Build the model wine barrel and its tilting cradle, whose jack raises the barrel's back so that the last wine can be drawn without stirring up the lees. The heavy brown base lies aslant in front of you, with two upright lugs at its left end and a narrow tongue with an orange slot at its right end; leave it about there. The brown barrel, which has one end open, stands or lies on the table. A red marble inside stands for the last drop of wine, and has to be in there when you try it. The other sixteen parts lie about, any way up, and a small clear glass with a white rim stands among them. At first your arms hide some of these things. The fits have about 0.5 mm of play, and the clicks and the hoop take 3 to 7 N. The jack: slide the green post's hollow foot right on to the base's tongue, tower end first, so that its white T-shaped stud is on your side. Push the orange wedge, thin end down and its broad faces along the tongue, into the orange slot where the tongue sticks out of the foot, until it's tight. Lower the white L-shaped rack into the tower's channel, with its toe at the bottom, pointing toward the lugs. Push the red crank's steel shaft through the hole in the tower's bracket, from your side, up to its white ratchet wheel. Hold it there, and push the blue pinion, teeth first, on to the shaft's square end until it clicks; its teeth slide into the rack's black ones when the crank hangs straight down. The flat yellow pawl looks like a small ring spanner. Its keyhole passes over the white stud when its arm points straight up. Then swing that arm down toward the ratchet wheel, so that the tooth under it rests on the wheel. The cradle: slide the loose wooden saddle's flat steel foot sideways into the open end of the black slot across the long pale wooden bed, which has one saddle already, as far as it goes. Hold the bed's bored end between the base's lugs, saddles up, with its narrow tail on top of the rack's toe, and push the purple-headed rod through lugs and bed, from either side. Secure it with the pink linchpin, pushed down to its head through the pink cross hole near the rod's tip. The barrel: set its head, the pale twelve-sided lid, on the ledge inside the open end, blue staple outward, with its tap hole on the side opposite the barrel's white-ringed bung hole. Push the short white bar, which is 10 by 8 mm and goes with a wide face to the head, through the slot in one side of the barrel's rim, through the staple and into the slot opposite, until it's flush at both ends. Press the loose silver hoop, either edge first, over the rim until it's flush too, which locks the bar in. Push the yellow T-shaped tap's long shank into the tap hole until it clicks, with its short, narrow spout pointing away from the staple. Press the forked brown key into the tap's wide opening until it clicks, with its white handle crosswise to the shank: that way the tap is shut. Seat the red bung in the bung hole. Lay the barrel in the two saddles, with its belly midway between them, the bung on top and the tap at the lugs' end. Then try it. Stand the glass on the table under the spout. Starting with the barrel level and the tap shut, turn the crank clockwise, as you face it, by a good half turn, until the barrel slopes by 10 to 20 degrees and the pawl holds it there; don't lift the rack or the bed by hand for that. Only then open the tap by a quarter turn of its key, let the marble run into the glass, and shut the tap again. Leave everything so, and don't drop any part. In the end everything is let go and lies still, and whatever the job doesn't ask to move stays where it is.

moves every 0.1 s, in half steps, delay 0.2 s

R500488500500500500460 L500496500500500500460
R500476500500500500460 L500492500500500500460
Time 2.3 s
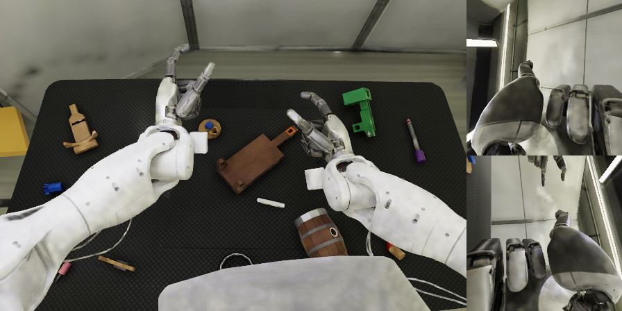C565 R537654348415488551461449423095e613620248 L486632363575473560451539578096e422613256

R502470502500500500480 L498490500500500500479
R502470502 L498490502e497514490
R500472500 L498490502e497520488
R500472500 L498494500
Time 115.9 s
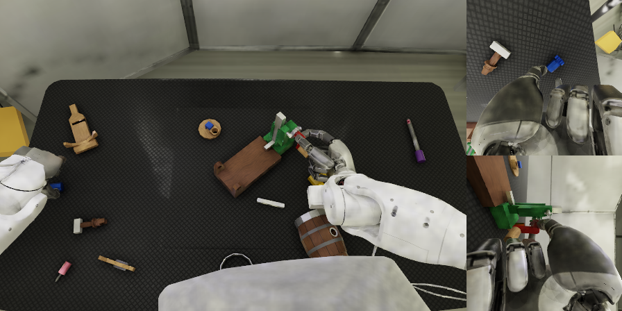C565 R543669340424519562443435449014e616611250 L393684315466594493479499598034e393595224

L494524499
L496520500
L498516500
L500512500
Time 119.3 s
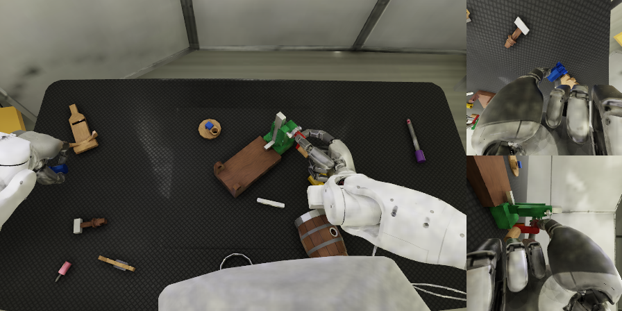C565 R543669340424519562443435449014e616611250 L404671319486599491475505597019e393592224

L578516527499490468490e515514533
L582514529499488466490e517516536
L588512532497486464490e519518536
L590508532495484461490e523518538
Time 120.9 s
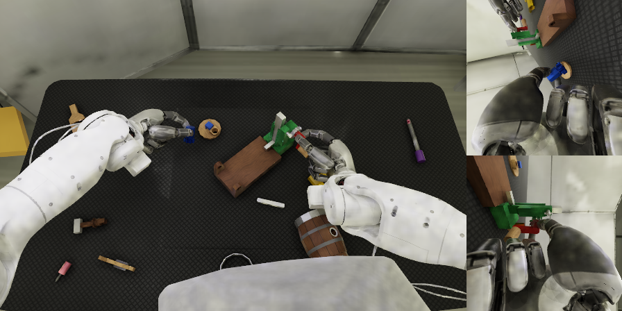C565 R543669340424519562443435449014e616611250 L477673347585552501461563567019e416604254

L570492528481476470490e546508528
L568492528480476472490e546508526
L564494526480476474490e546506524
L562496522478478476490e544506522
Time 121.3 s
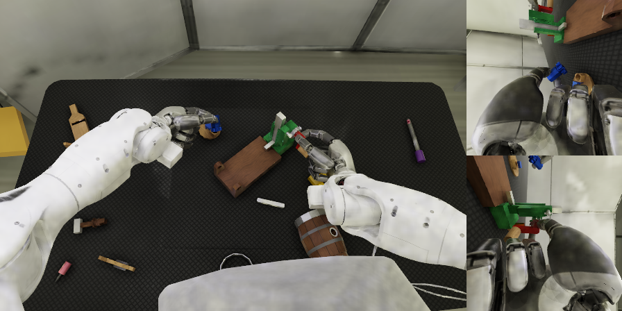C565 R543669340424519562443435449014e616611250 L490672353593534511465578552019e424606260

L559496519478480476490e544506520
L557498515480480478490e543504518
L553498513480482480490e541502516
L549498510480484480490e539502513
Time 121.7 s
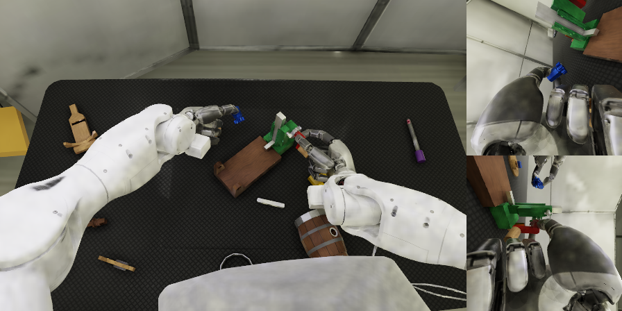C565 R543669340424519562443435449014e616611250 L504671358595517525476592530019e434607265

L545498508481484482490e537502511
L544498506483486484490e533502509
L540498505483488486490e532502507
L536500503485490489490e530502507
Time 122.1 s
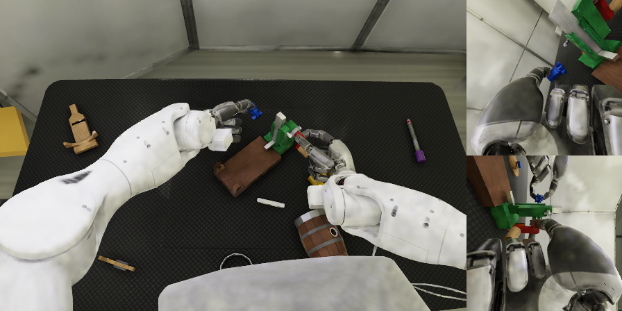C565 R543669340424519562443435449014e616611250 L513670360594509534485598516019e441608267

L530500503487492489490e526500506
L526500500489494491490e520500504
L520498500493494493490e514500503
L514500499494496495490e510500501
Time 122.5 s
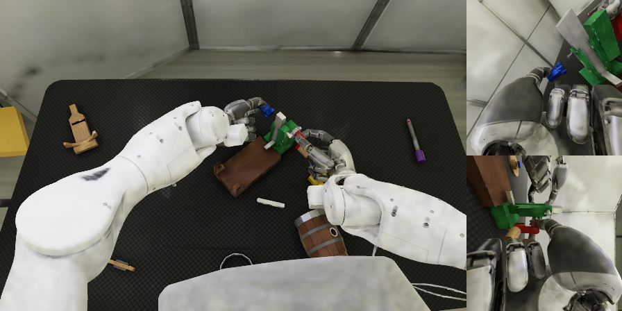C565 R543669340424519562443435449014e616611250 L521670361591504541494600504019e447608269

L508500501e508500501
Le504500500
hold
hold
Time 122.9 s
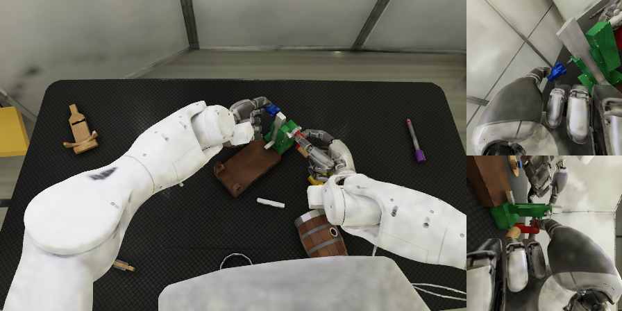C565 R543669340424519562443435449014e616611250 L524670361590502543498600500019e449608269

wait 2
L502500498498500502490
L505500494496502502490
L505500492496502504490
L502500496
L502500498
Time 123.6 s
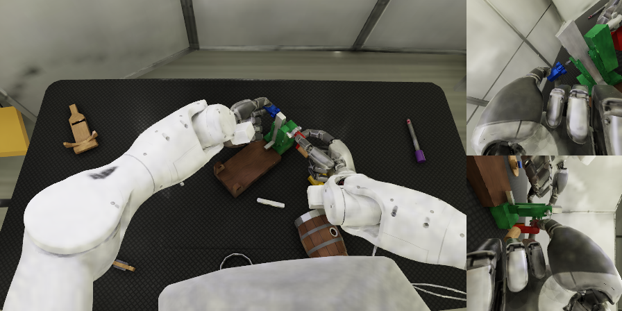C565 R543669340424519562443435449014e616611250 L524670360591504542496600498019e450608269

L505500494
L505500494
hold
L502500496
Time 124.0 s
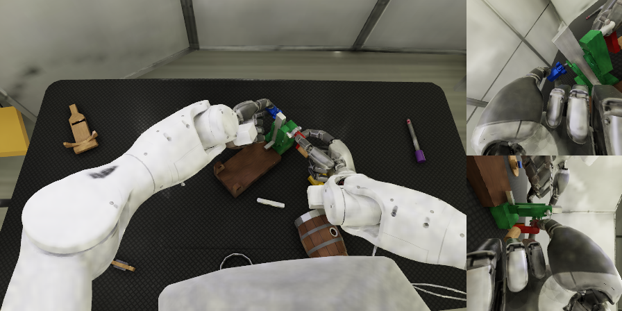C565 R543669340424519562443435449014e616611250 L525670359591505542495600497019e449607269

L505500494e502488504
L505500494e502488504
L504500496
L505500494
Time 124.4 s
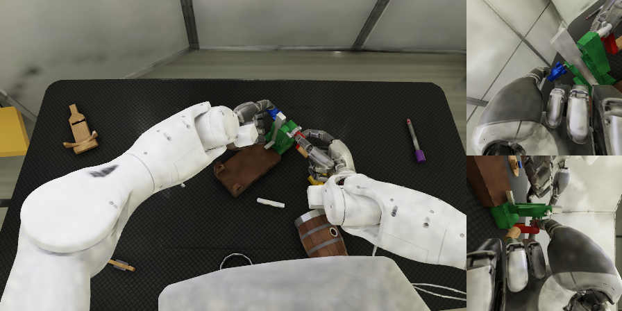C565 R543669340424519562443435450014e616611250 L526670359590505542495600497019e449606270

L507500493
L509500493
L507500495
L505500494
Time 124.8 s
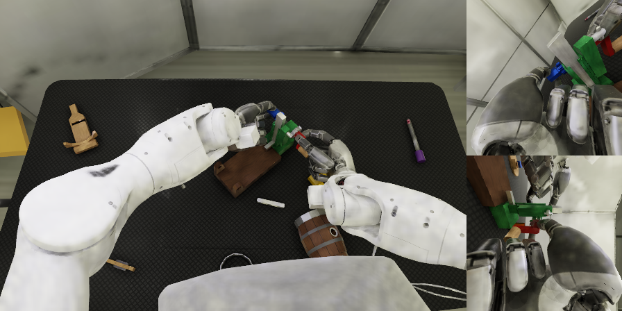C565 R543669340424519562443435450014e616611250 L526670358591505542495600497019e449605270

L505500494
L505500494
L505500494
L507500495
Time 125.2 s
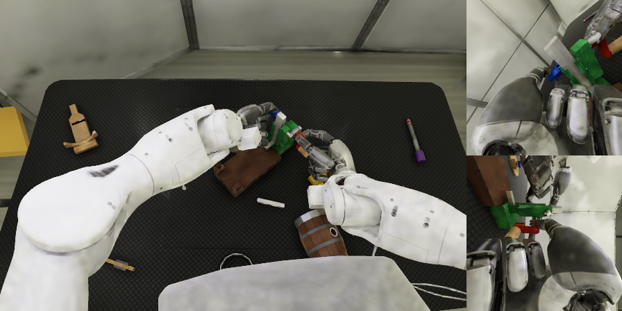C565 R543669340424519562443435450014e616611250 L527670357591505542495600497019e448605270

L504500496
L505500494
L507500493e502490504
L507500493e504488504
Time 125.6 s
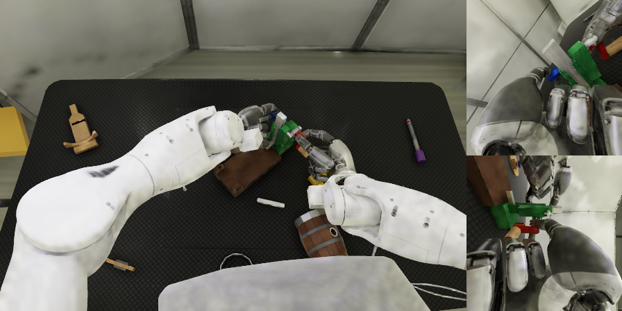C565 R543669340424519562443435450014e616611250 L528670356590505542495600497019e448605270

L507500493
L504500496
L504500496
L507500493
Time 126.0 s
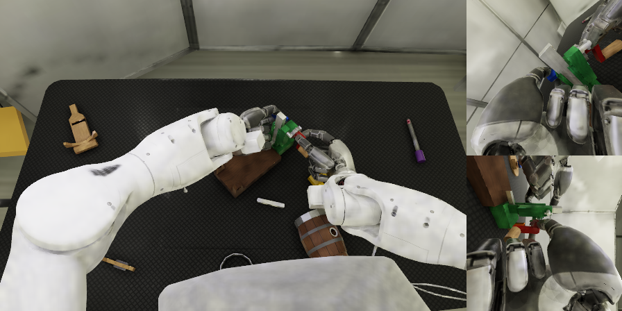C565 R543669340424519562443435450014e616611250 L529670355590505542495600497019e448604270

L507500491
L507500493
L502500496
hold
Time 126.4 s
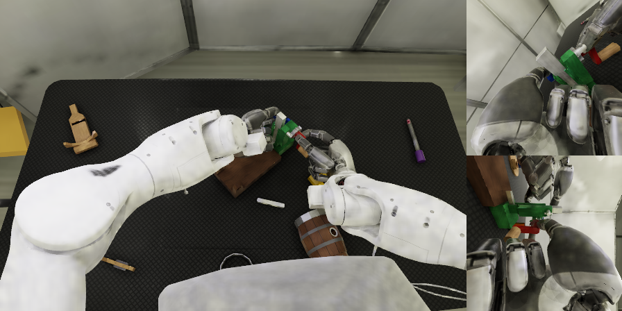C565 R543669340424519562443435450014e616611250 L530670354591505542495600497019e448604270

hold
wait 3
R500500500502500500514 L502502498500502500514
R502502500502500500507 L502502498500502500508
R500502500500500500513 L502502496500500500514
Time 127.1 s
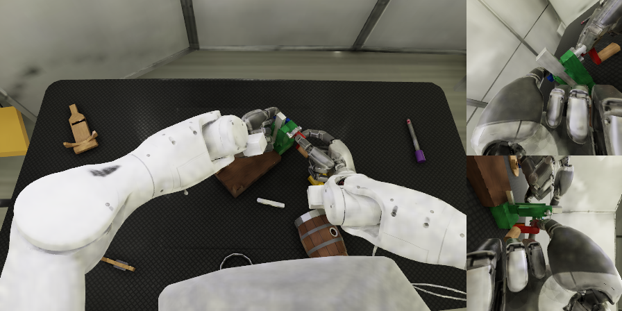C565 R543669340424519562443435450014e616611250 L530670353590506542495600497019e448604270

R502502498500500500508 L500500496500500500508
R502502496500500500505 L496500498500500500505
R502502496 L494500497
R509500493 L486498495
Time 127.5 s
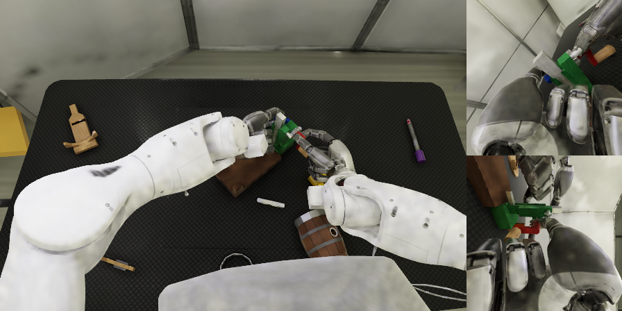C565 R543669340424518562443435449024e616611250 L531670352591505541495600497029e447604270

R515498487 L480498494
R521496484500500500507 L474500494500498500507
R523496484500502500507 L473498492500498500507
R521496484 L471498491
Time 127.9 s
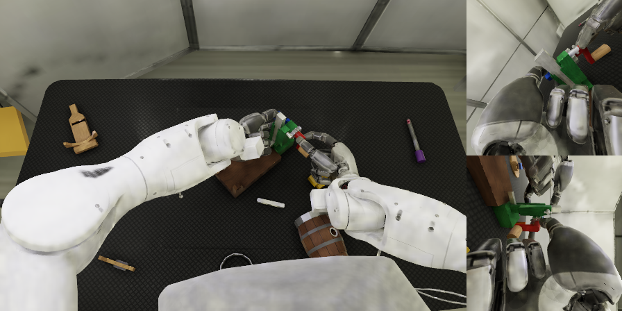C565 R544669338423519562443435449026e618610248 L528669350591505541496600497031e444603270

R517498487 L478500494
R510454495 L488454499
R502406500 L496406502
R504436502 L495434506
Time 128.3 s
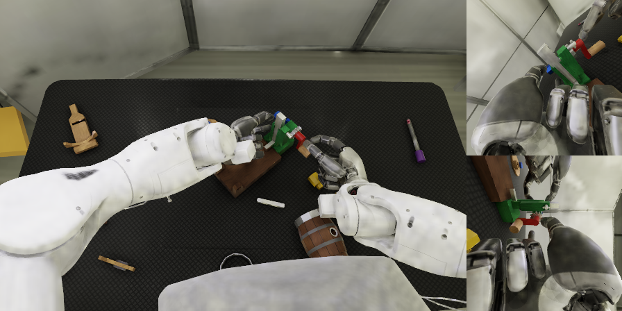C565 R548667335424519562443435450030e622609245 L524668348591505542496600497035e439601269

R504484500 L496484504
R502502500
hold
hold
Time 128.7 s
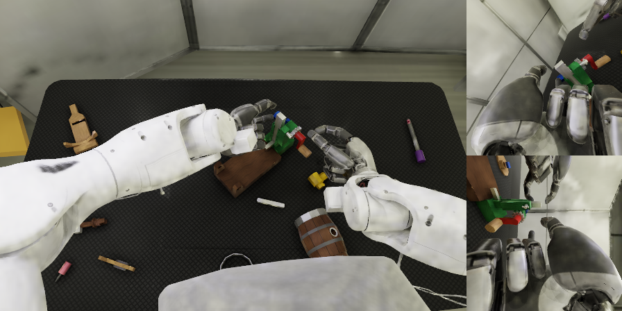C565 R548657335424518562443435450030e624603244 L524657349591505542496600497035e435595269

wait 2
R500500500502498498500e500500500
R500494502506496499500e502500498
R499488506510492497500e502502496
R499484508517490493500e503504494
R499480508519486492500e505504494
R497478506521482490500e505502492
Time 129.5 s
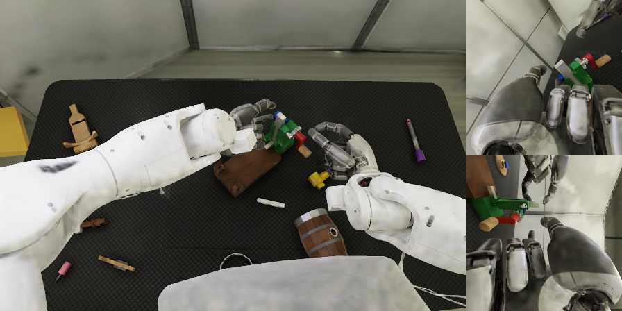C565 R548655336422516560444440443030e625604243 L524657349591505542496600497035e435595269

R500478504525480488500e505504490
R498480500527478484500e505506490
R496486496526476482500e507506489
R497492490526472478500e507506489
